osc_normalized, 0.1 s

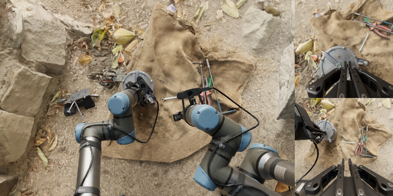R 381 -137 300, 14 0 -99, 0 -100 0, 17. L 529 13 139, 20 -34 -92, -91 -40 -4, 8. Camera 352 33 1439, 11 -3 -99, -25 -97 0

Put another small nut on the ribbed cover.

[0.000, 0.000, 0.000, 0.000, 0.000, 0.000, 0.62, 0.000, 0.000, -0.005, 0.000, 0.000, 0.000, 0.99]
